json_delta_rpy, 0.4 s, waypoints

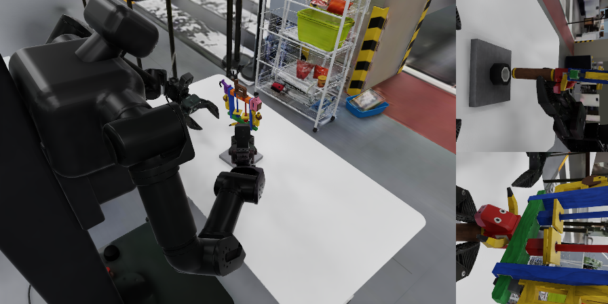R 457 15 119, 61 74 -27, 78 -62 6, 22. L 434 170 75, 17 -94 -31, -98 -17 0, 94. Camera -163 -689 924, 45 57 -69, 79 -61 1

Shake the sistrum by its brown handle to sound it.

{"right": {"position": {"x": 0.9, "y": 1.2, "z": -7.2}, "rotation": {"roll": 2.2, "pitch": 2.1, "yaw": 0.5}, "grip": 0.00}, "left": {"position": {"x": 0.0, "y": 0.1, "z": 0.0}, "rotation": {"roll": -0.1, "pitch": 0.1, "yaw": 0.0}}}
